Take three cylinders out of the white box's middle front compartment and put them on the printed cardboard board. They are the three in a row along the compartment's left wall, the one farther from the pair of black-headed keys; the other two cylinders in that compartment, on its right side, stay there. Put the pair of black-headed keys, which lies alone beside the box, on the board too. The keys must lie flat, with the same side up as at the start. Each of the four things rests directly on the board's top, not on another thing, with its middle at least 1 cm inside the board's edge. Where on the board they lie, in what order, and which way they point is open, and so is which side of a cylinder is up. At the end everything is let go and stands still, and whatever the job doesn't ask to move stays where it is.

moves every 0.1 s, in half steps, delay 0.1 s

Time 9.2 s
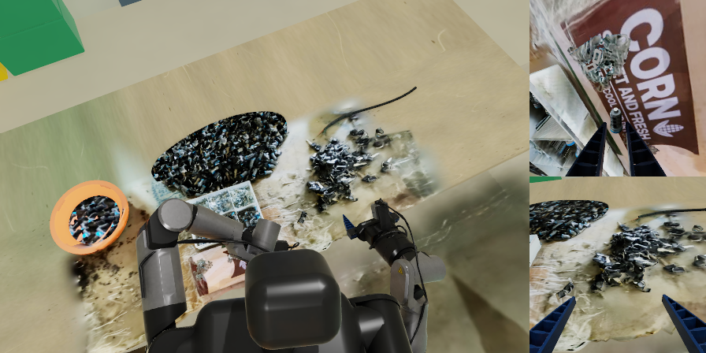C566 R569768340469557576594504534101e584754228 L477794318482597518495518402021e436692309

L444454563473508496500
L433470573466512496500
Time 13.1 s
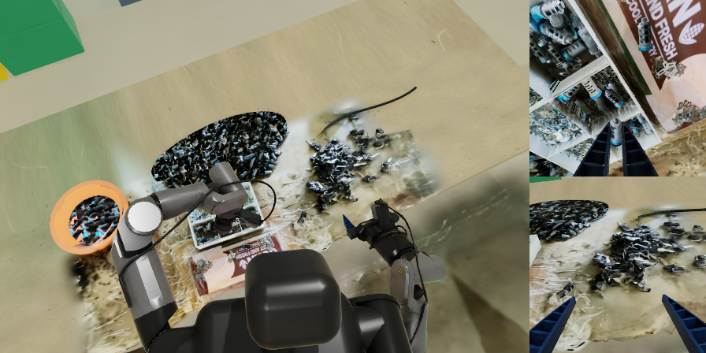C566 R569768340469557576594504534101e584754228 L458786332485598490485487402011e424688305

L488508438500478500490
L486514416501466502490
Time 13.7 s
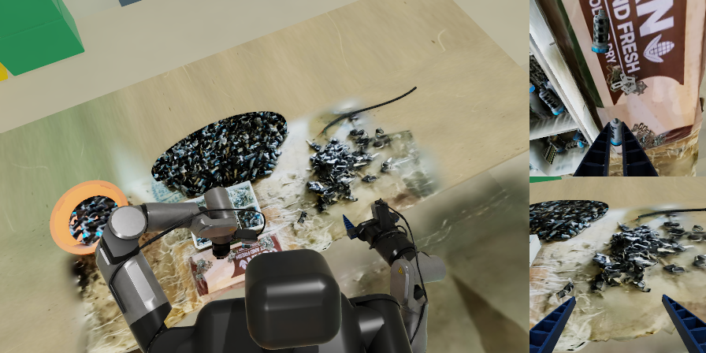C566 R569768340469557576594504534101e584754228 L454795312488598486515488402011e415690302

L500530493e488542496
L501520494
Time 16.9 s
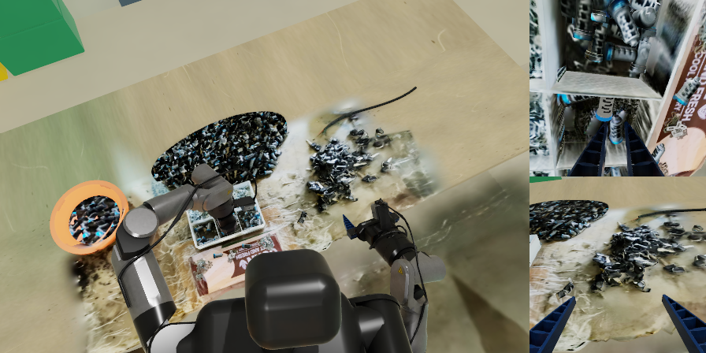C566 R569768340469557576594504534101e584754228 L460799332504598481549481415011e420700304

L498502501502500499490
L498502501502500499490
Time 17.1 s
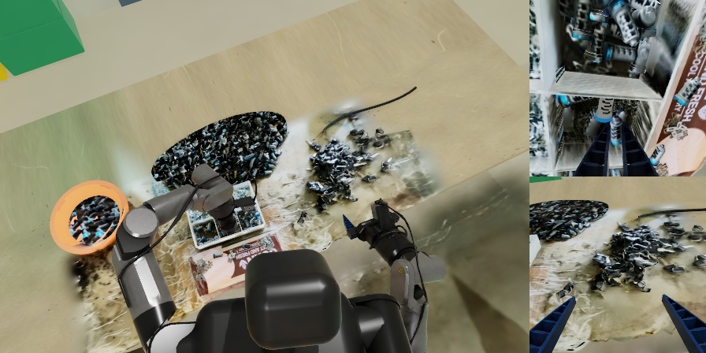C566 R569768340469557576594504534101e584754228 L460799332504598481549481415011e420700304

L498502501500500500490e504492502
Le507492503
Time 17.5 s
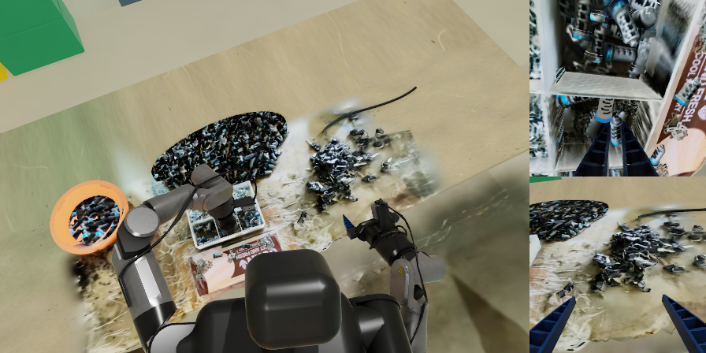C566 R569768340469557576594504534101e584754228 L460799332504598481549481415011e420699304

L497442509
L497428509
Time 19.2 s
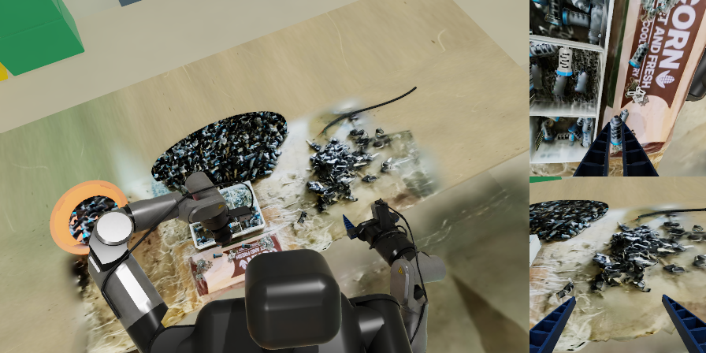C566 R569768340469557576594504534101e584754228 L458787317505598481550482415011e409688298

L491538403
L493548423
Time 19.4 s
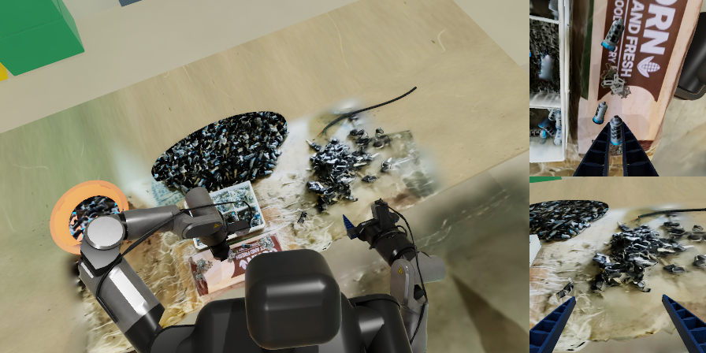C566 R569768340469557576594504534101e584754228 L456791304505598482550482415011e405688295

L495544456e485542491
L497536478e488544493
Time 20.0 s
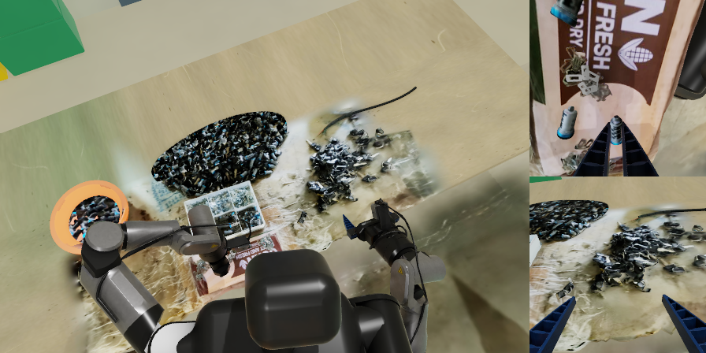C566 R569768340469557576594504534101e584754228 L456799299504598481549481415012e403695294

L500502500500500500512
hold
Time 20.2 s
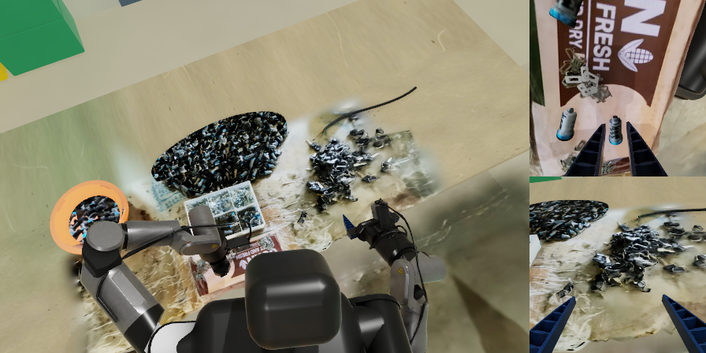C566 R569768340469557576594504534101e584754228 L456799299504598481549482415024e403695294

hold
hold
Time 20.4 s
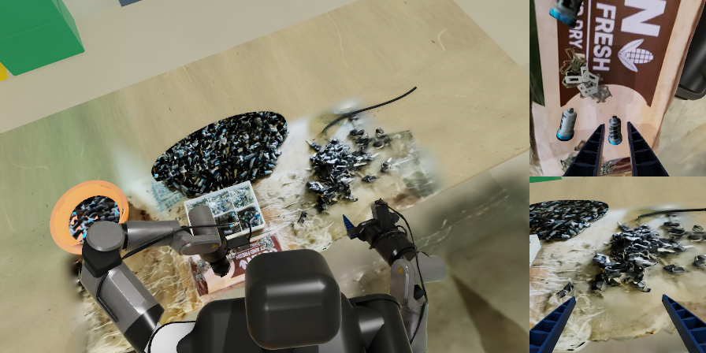C566 R569768340469557576594504534101e584754228 L456799299504598481549481415024e403695294

R487506502496496498500 L498488501
R476512504493494493500 L498474504500502500500
R451520509486484485491 L481456510504516499500
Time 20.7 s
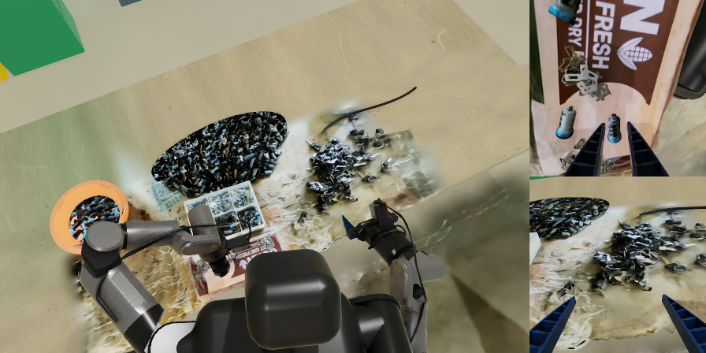C566 R568770340470560574593503536101e585754230 L455797299504598481549481415024e402693293

R433526511478476481491e569482579 L463446512508528497500
R419528515471468474484e587466622 L442446517511538498500
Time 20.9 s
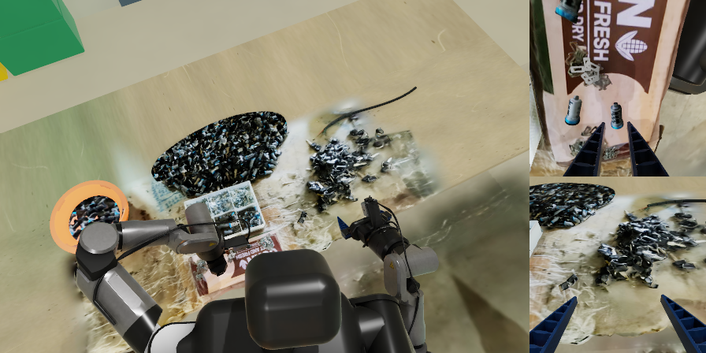C566 R561773340468568566591502542093e590753238 L452792300503598483539483410024e400690290

R419538512465462465488 L431448519512548500500
R418536518464460464483 L425456521513552498500
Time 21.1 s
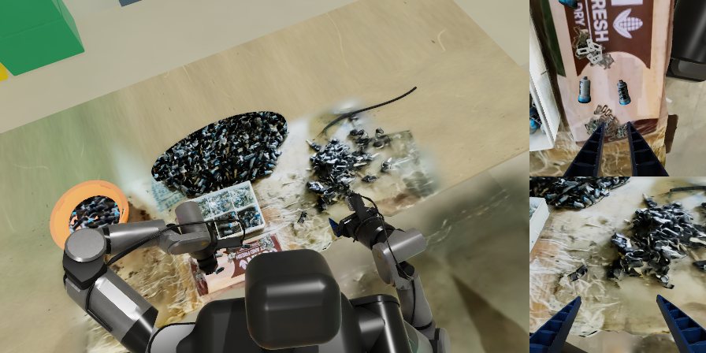C566 R555776340469577556586499550086e596750248 L446788301502599485527485405024e397687287

R419536519465460465489e553392697 L424462523515552497500e453480433
R430542517466460463490 L420468524513550498500e456484429
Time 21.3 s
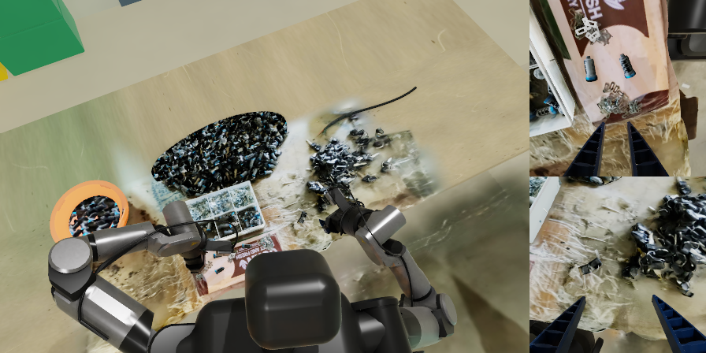C566 R546781341471587540579498562075e601744266 L438784303500600490507490401024e392683281

R434546517466462463494 L421472521511550498500
R437542517470468469500e435426641 L427478519511540498500
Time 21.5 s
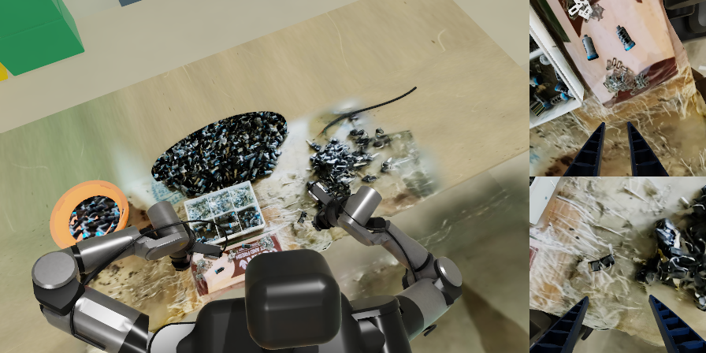C566 R537788342480596520566498575068e599731288 L428781306499600495482495402024e387681272

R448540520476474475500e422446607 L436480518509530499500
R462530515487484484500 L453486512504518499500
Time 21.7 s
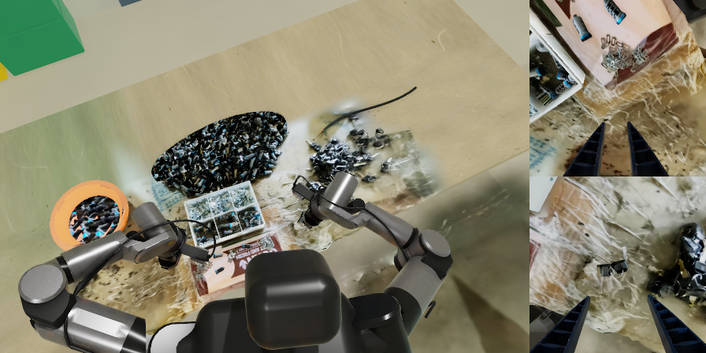C566 R532792343488599509559500581067e593726299 L421779308499600499470499405024e385680266

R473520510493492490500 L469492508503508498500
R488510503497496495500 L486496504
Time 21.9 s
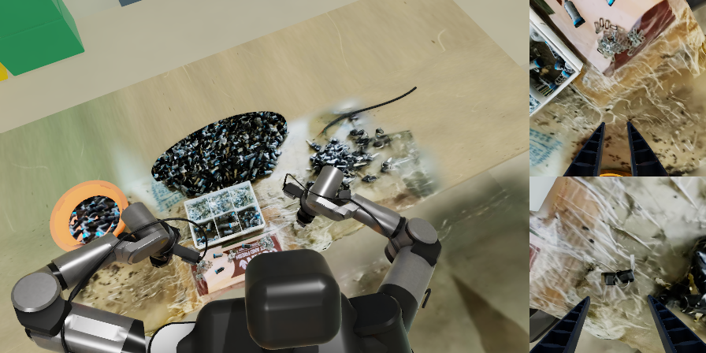C566 R529795344491599506556500583067e588725303 L418778309500600500466500406024e384679264

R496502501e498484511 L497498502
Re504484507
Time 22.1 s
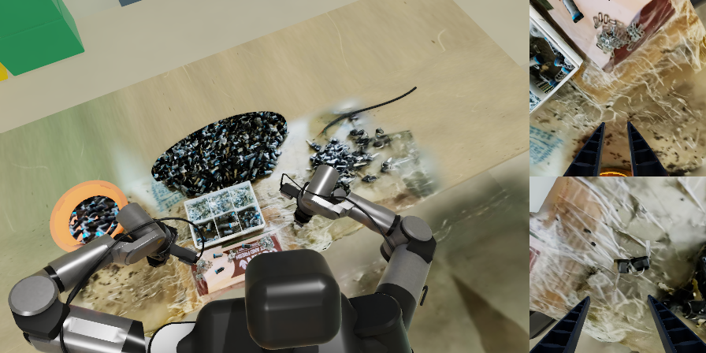C566 R529795344491599506556500583067e587724304 L418778309500600500466500406024e384679263

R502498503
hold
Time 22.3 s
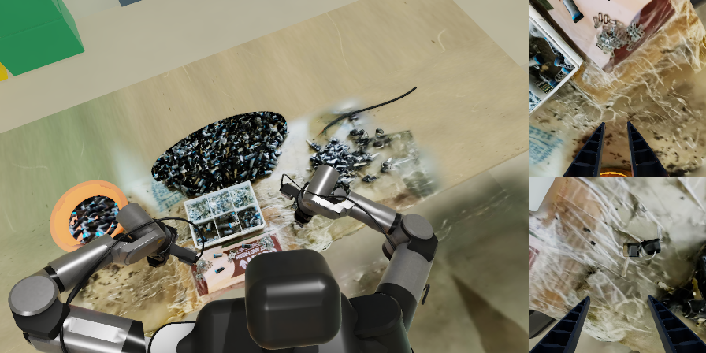C566 R529795344492599506556500583067e587724305 L417778309500600500466500406024e384679263

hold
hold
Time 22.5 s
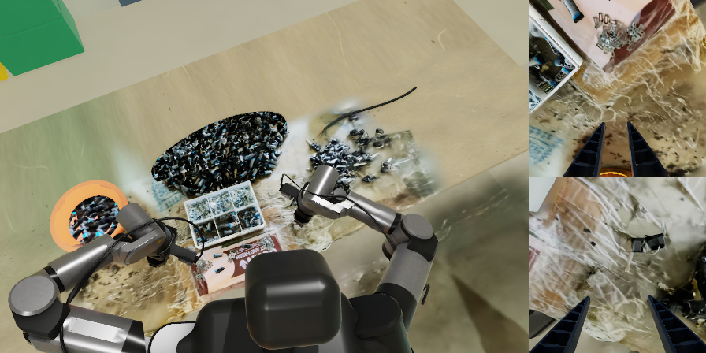C566 R529795344492599506556500583067e587723305 L418778309500600500466500406024e384679263

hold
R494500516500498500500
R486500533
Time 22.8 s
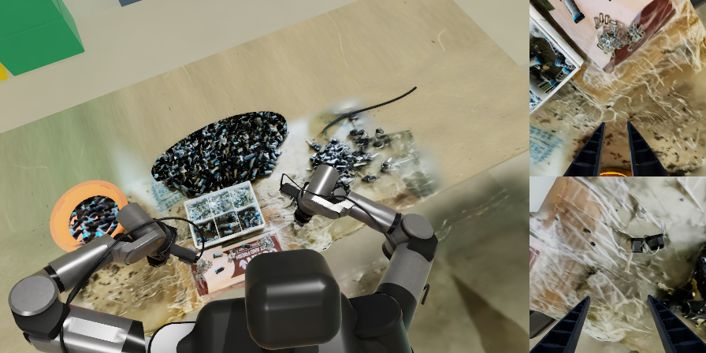C566 R529795345492599506555500583067e586723305 L418778309500600500466500406024e384679263

R470504560499492503500
R462510580499488503500e432470542
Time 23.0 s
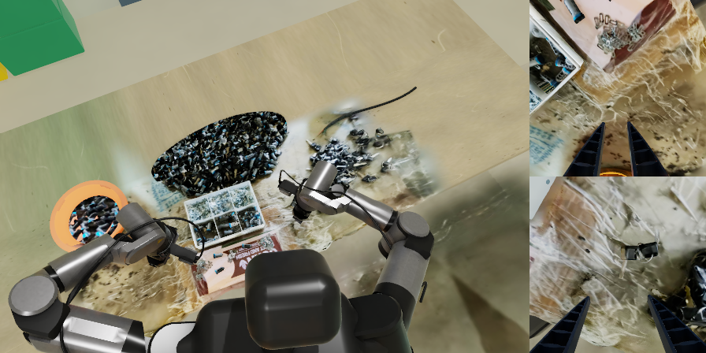C566 R526795351491599505552500585067e581722308 L418778309500600500466500406024e384679263

R467524567500492500500e438472536
R481534548502494496500
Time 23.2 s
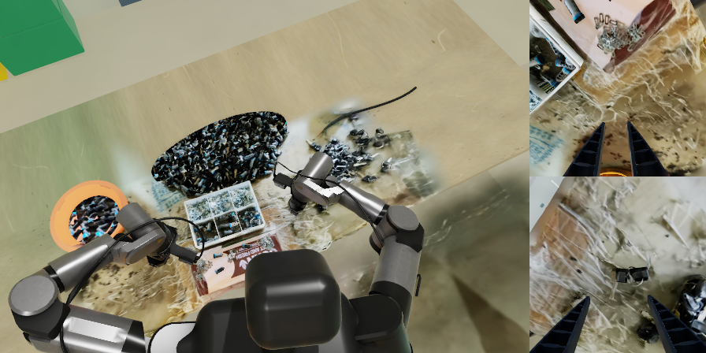C566 R523797357490599505550501587067e577721311 L418778309500600500466500406024e384679263

R488538518
R494532506
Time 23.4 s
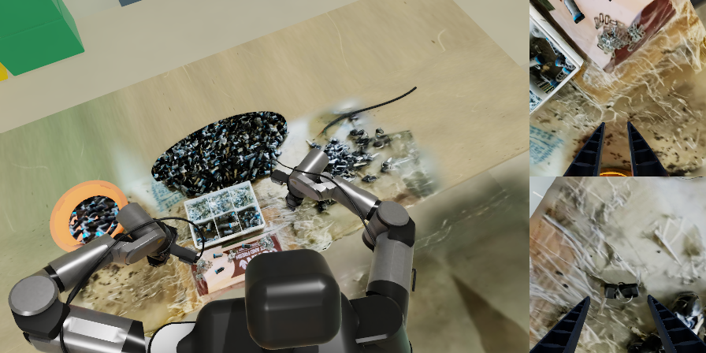C566 R521801361491599505548500588067e572721312 L418778309500600500466500406024e384679263

R498524501e495494503
R501520497e498490504
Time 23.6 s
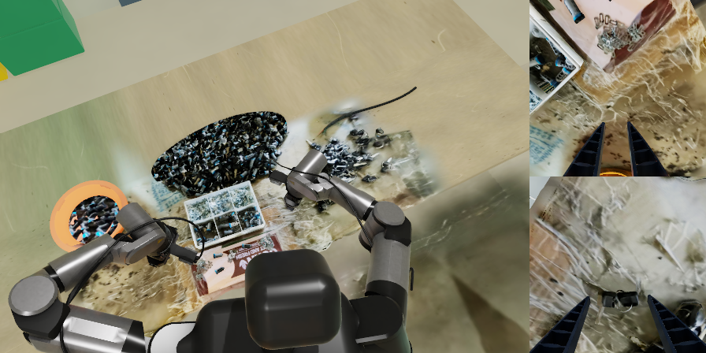C566 R521804361490599505548500588067e571721313 L418778309500600500466500406024e384679263

R504508502500500500460
R501502502500500500460
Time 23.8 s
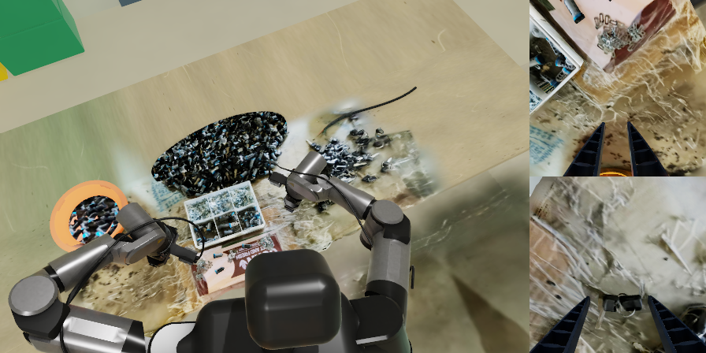C566 R521805361491599505548500588054e570720313 L418778309500600500466500406024e384679263

R501500502500500500460
R500500500500500500460
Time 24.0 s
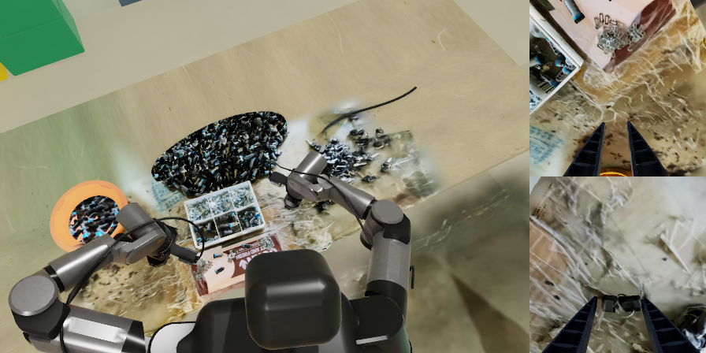C566 R521805361491599505548500588050e570720313 L418778309500600500466500406024e384679263

R500500500500500500460
R500500500500500500460
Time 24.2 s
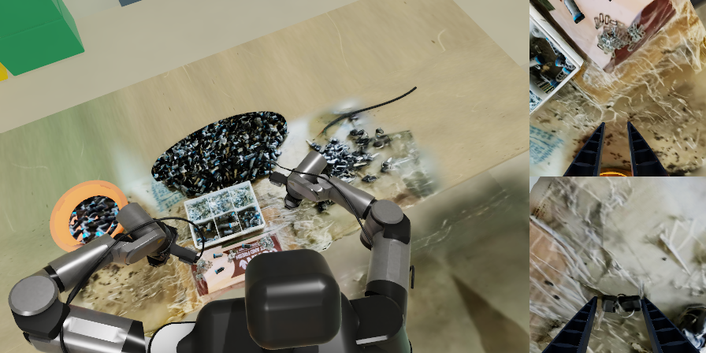C566 R521805361491599505548500588050e570720313 L418778309500600500466500406024e384679263

R500484500
R500468500
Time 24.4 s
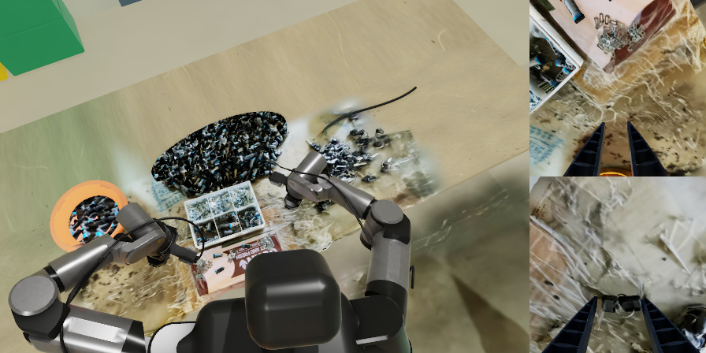C566 R521805361491599505548500588050e571720313 L418778309500600500466500406024e384679263

R495440496
R491424489
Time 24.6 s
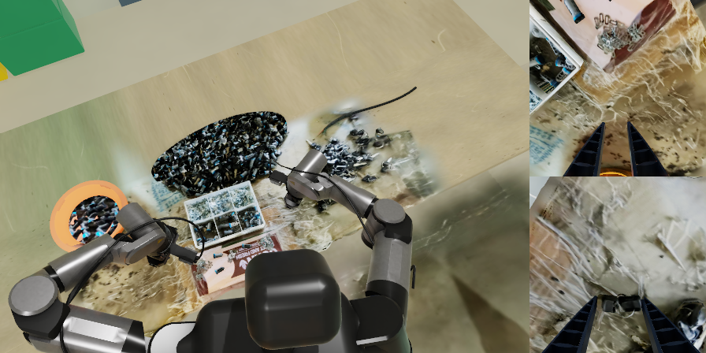C566 R521799360491600504549500587050e572717314 L418778309500600500466500406024e384679263

R483442485e514456510
R482470480e508462509
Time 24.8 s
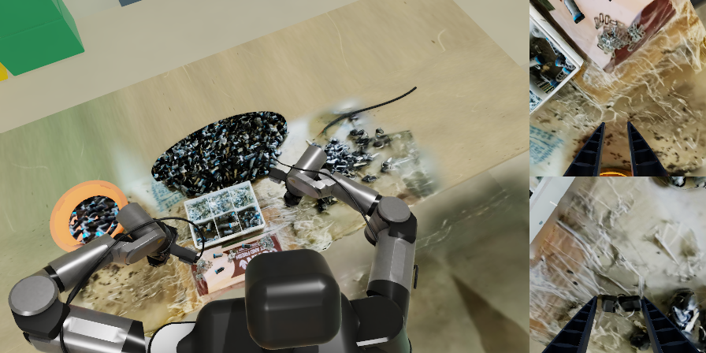C566 R519793359490599505549501587050e573713314 L418778309500600500466500406024e384679263

R494490487
R499496498
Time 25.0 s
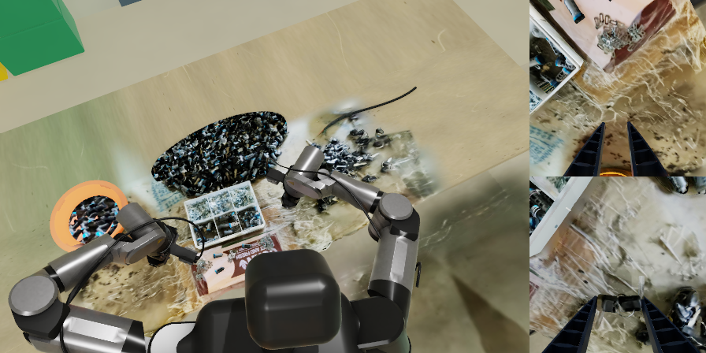C566 R518792357491599505548500588050e574711315 L418778309500600500466500406024e384679263

hold
hold
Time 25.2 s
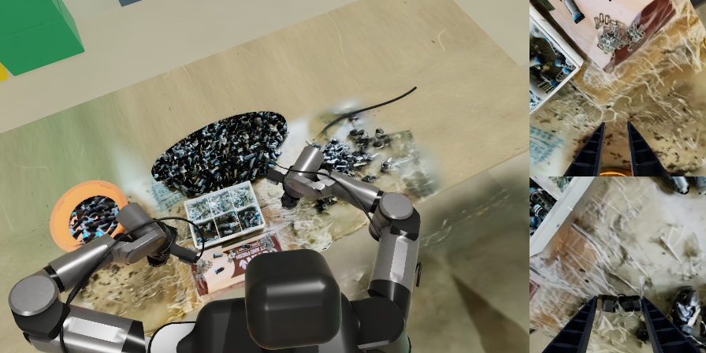C566 R518792357491599505548500588050e574711315 L418778309500600500466500406024e384679263

hold
R488498486
R480494473
R462490446500504500490
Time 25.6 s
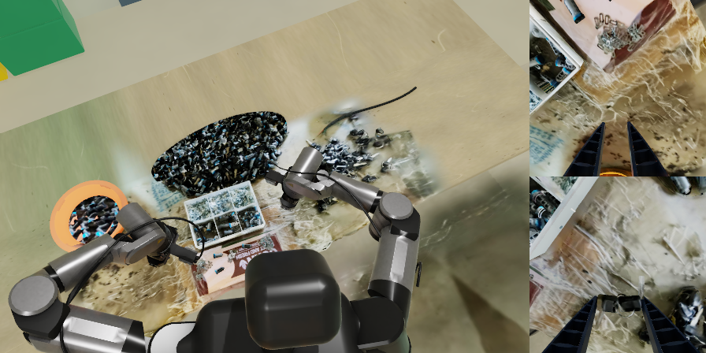C566 R516791354490599505549500587050e574711315 L418778309500600500466500406024e384679263

R447486427500506500490e491478508
R432486408500504500490e479474512
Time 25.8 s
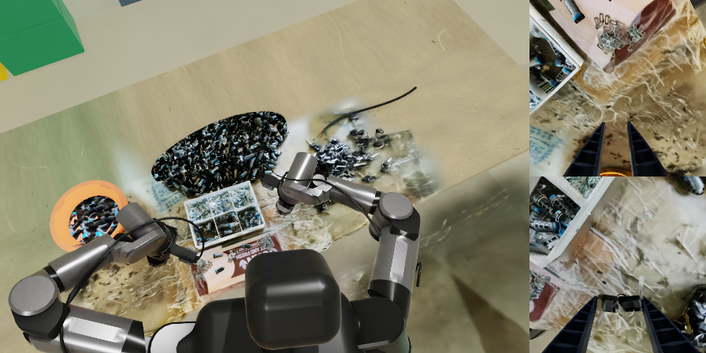C566 R511790347490599505552501585050e573709316 L418778309500600500466500406024e384679263

R429484403502506499490
R426490398502508499490
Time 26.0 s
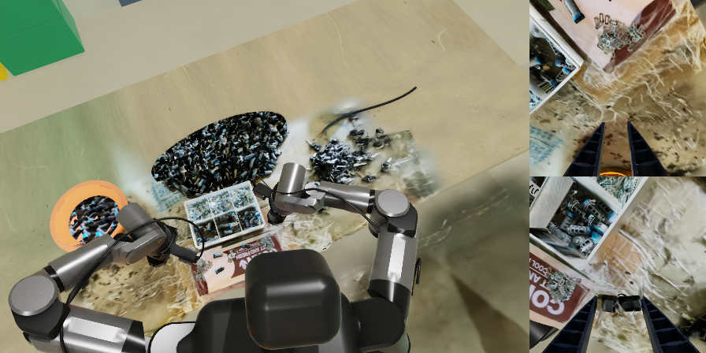C566 R504788337491599505556501583050e570708317 L418778309500600500466500406024e384679263

R426496398502508499490
R426506398500506500490e430494510
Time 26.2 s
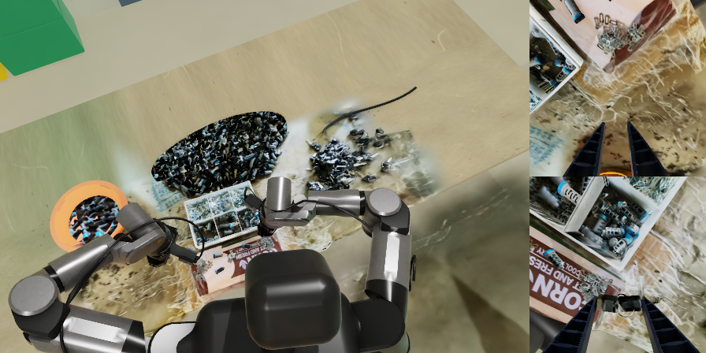C566 R496788327492599506560500580050e564708318 L418778309500600500466500406024e384679263

R425514396500506500490e421494507
R437532412502504499490
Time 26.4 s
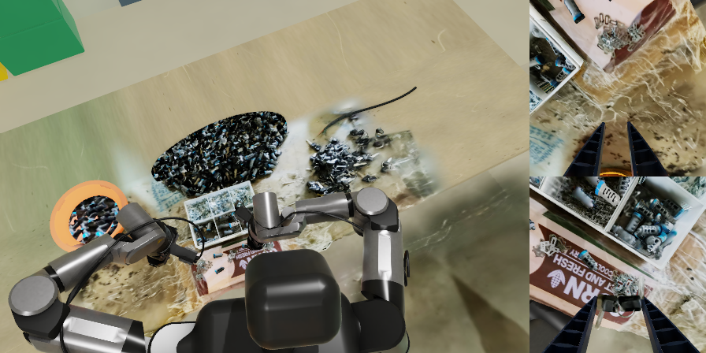C566 R490789319491599506562501578050e559708318 L418778309500600500466500406024e384679263

R446546425502502499490
R470548455
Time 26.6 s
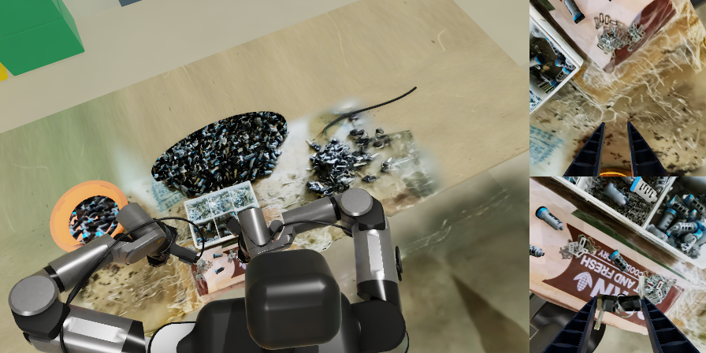C566 R483794309491599507564500577050e550711317 L418778309500600500466500406024e384679263

R488542474
R497530492
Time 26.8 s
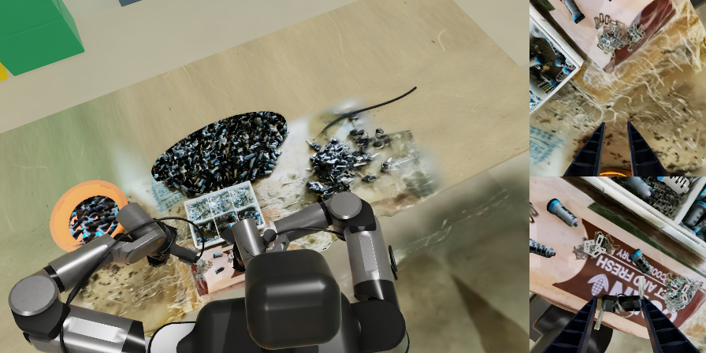C566 R481798307492599507563499577050e547713316 L418778309500600500466500406024e384679263

R499522496
R500512500498502501514e498496501
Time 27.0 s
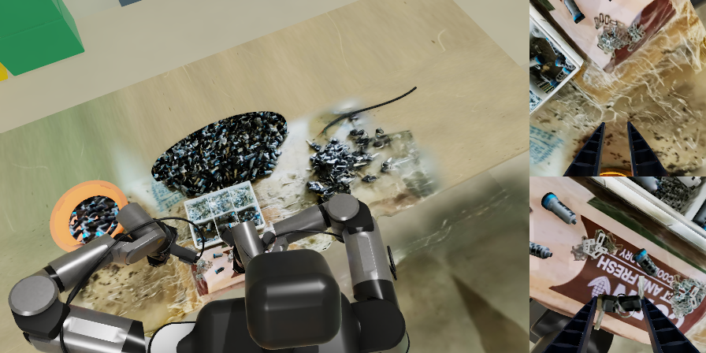C566 R481800307492599507563500577050e547714316 L418778309500600500466500406024e384679263

R501506497498502501513e498492501
R502500503502500499511
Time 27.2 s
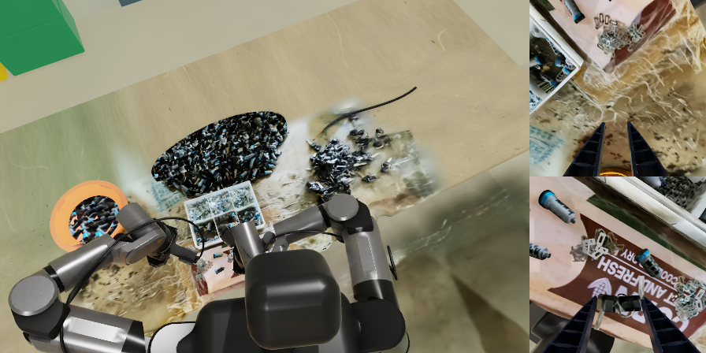C566 R481800306492599506564501577060e547714316 L418778309500600500466500406024e384679263

hold
hold
